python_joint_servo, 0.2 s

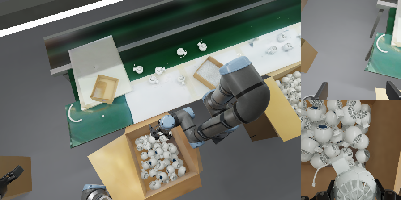R joints -10 -96 -144 -29 90 -6, 190 -163 102, 0 0 -100, 100 -8 0, 61. L joints -44 -53 -110 -86 70 41, 372 537 544, 49 0 -87, 2 -100 1, 87. Camera 81 22 1379, 26 -18 -95, -57 -82 0
right.servo_j([-0.180, -1.679, -2.520, -0.509, 1.571, -0.101])
right.gripper.move(0.061)
left.servo_j([-0.761, -0.919, -1.928, -1.495, 1.216, 0.708])
left.gripper.move(0.087)

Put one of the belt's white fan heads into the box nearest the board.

right.servo_j([-0.171, -2.029, -2.534, -0.146, 1.571, -0.091])
right.gripper.move(0.021)
